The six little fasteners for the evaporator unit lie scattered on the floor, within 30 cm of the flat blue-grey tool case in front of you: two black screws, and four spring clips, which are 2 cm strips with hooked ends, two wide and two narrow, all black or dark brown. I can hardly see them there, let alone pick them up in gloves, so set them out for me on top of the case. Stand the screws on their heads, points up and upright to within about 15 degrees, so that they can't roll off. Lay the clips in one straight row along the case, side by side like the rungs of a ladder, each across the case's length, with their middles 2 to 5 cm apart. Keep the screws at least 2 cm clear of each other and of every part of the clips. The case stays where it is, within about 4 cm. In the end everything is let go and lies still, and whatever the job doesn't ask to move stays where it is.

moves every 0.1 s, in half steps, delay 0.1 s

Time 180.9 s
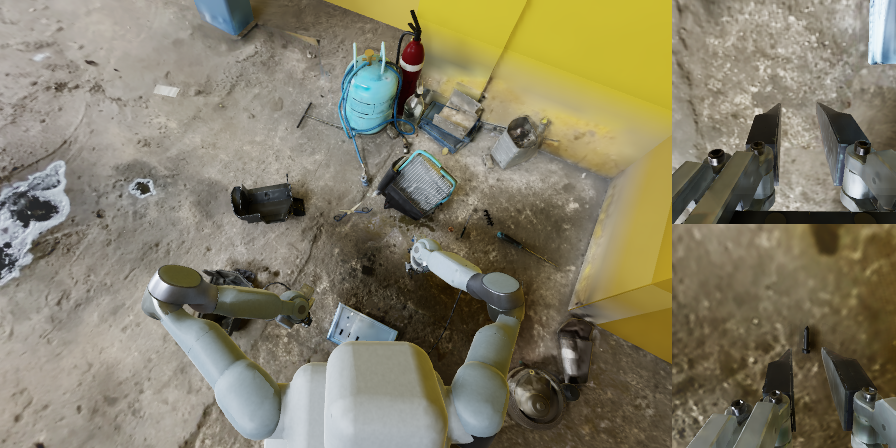C566 R576880358500600501600500504021e610743299 L465846302500600500590500456023e397711297

R502514498500506500500e485490517
R502514498500506500500e481488519
R508510502
R508510502500504498500
R502514500500506500500
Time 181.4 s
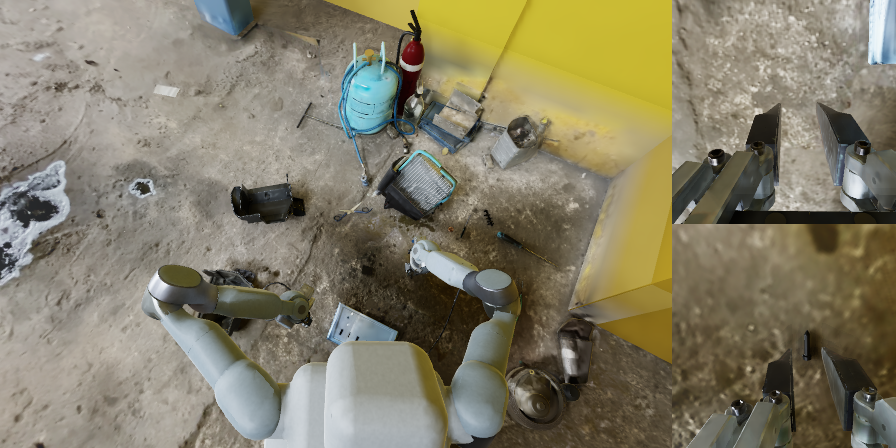C566 R577883358500600501600500500021e607743302 L465846302500600500590500456023e397711297

R502514498e485496513
R502512498e483492515
R506508502
R506506502
R502506500
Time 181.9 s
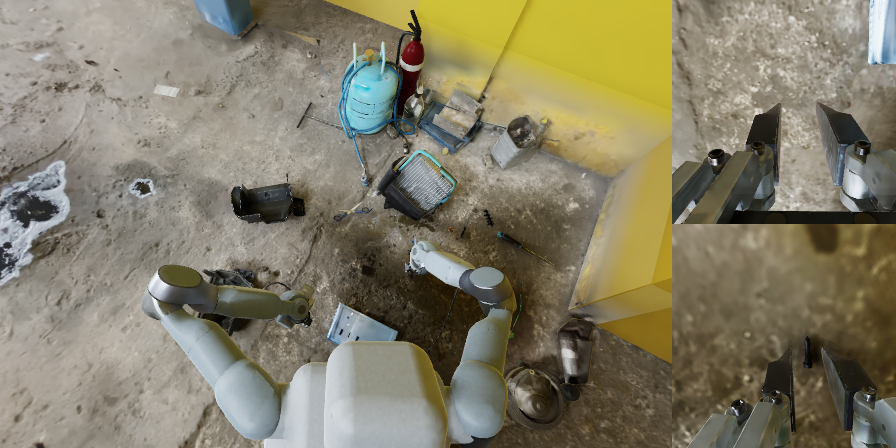C566 R577886358500600501600500498021e604742304 L465846302500600500590500456023e397711297

R502508498e486494511
R500508496e485492513
R500500500500500500500
hold
R500498498
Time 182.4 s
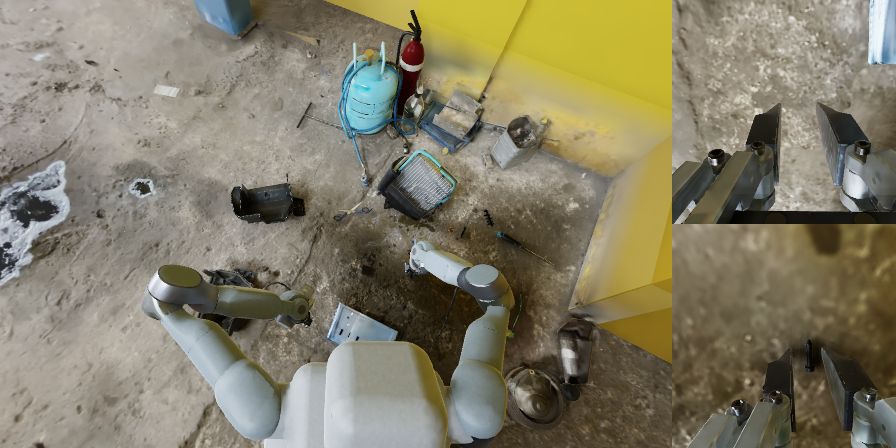C566 R577887358499600501600501497021e602741305 L465846302500600500590500456023e397711297

hold
hold
R506500500
R506500500
hold
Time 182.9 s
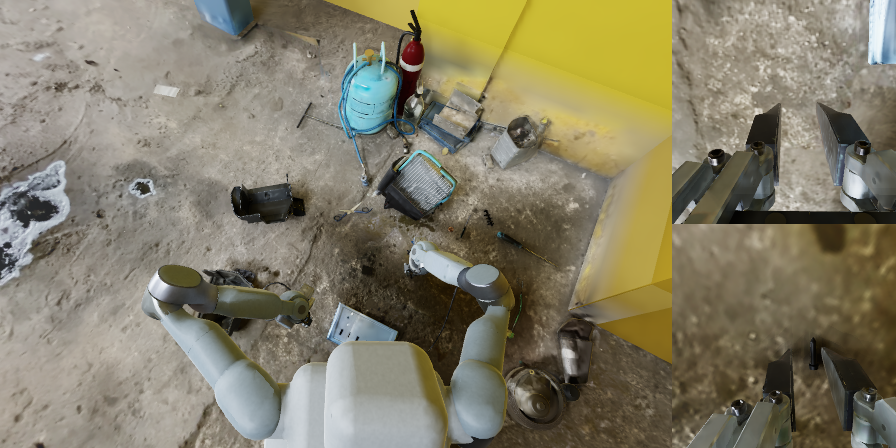C566 R576887358499600501600501497021e602741305 L465846302500600500590500456023e397711297

R506502498
R506502498
R504504498500498500495
R502506498500498500495
R502504498500500500492e488494509
